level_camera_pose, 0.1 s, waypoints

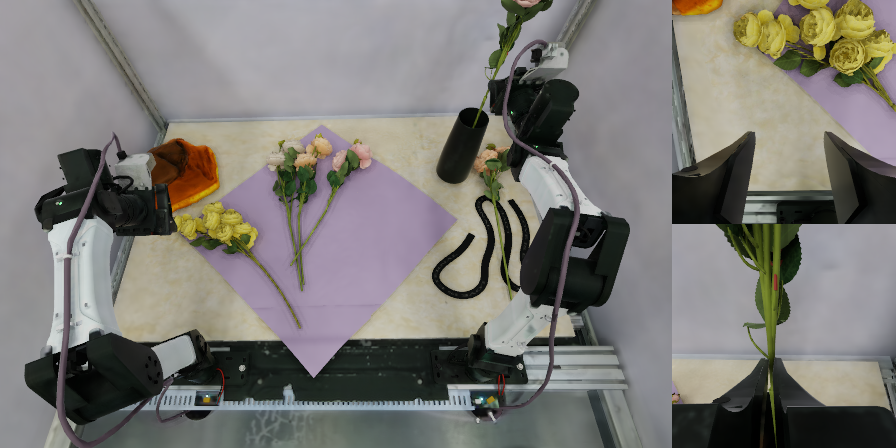R 337 544 662, -12 -4 99, 98 15 13, 4. L -401 653 375, 0 83 56, 100 -1 1, 56. Camera 851, -3 87 49, 100 3 0
R584636416488496599598515513004 L400663344500583556600499501056

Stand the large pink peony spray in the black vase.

R585650417493494600598521508000 L400663344500583555600499501055
